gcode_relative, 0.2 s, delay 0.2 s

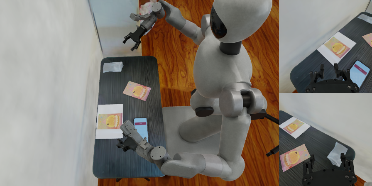R 433 -296 203, 68 53 -51, 62 -78 3, 70. L 458 270 178, 62 -54 -57, -65 -76 1, 29. Camera 386 589 1068, -1 -53 -85, -100 2 0

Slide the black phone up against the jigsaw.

T1 G91 G1 X-5.7 Y6.9 Z-8.4 A-2.8 B2.3 C5.6 S70.4
T2 G91 G1 X-1.5 Y-17.2 Z-13.2 A3.4 B3.3 C-6.8 S28.1
